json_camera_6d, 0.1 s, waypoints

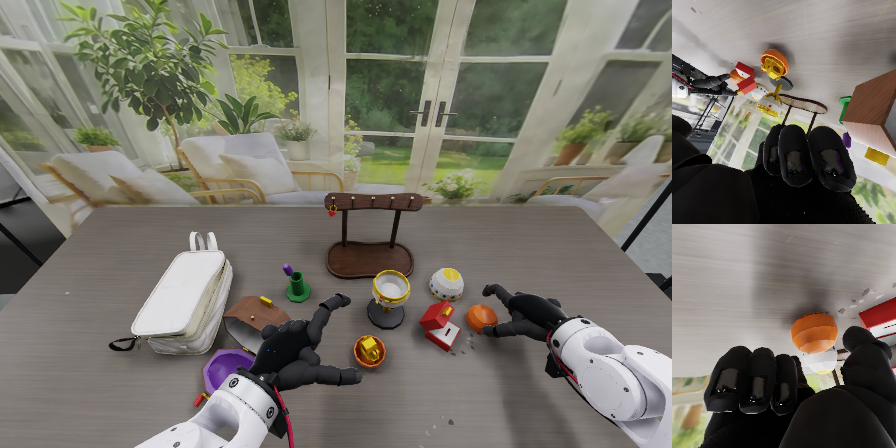R 348 208 637, -52 47 71, -35 64 -68, 76, tips -48 -106 209, -34 -199 206, -10 -118 108, 4 -115 107, 15 -113 96. L 6 205 481, 86 30 41, -7 -74 67, 91, tips -63 103 195, -44 215 193, -8 128 111, 4 125 96, 20 119 86. Camera 616, 0 -73 -68
{"right": {"position": [0.348, 0.208, 0.637], "rotation": [0.776, 0.607, 0.172, -0.352, 0.642, -0.681], "gripper": 0.076, "thumb": [-0.048, -0.106, 0.209], "index": [-0.034, -0.199, 0.206], "middle": [-0.010, -0.118, 0.108], "ring": [0.004, -0.115, 0.107], "little": [0.015, -0.113, 0.096]}, "left": {"position": [0.006, 0.205, 0.481], "rotation": [-0.505, 0.605, 0.616, -0.066, -0.738, 0.671], "gripper": 0.091, "thumb": [-0.063, 0.103, 0.195], "index": [-0.044, 0.215, 0.193], "middle": [-0.008, 0.128, 0.111], "ring": [0.004, 0.125, 0.096], "little": [0.020, 0.119, 0.086]}}

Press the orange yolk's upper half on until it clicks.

{"right": {"position": [0.340, 0.215, 0.649], "rotation": [0.778, 0.607, 0.164, -0.356, 0.640, -0.681], "gripper": 0.078, "thumb": [-0.047, -0.106, 0.209], "index": [-0.034, -0.199, 0.206], "middle": [-0.010, -0.118, 0.108], "ring": [0.004, -0.116, 0.107], "little": [0.015, -0.113, 0.096]}, "left": {"position": [0.006, 0.205, 0.481], "rotation": [-0.510, 0.601, 0.616, -0.062, -0.739, 0.671], "gripper": 0.093, "thumb": [-0.062, 0.104, 0.196], "index": [-0.043, 0.214, 0.193], "middle": [-0.008, 0.128, 0.111], "ring": [0.004, 0.125, 0.096], "little": [0.020, 0.119, 0.086]}}
